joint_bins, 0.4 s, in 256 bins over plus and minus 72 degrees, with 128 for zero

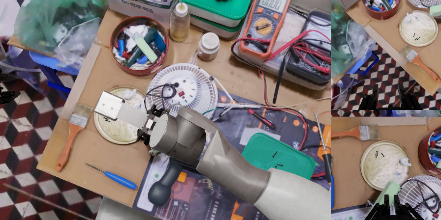R joints 42 10 -82 -93 24 67 10, 316 138 110, 20 36 -91, 98 -15 15, 9. L joints -15 108 65 -104 -59 -4 -28, 291 441 173, 38 -37 -85, -71 -71 0, 37. Camera 132 26 1097, 22 7 -97, 31 -95 0

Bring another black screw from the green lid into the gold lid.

128 150 133 111 236 128 29 33 128 128 128 128 128 128 128 138
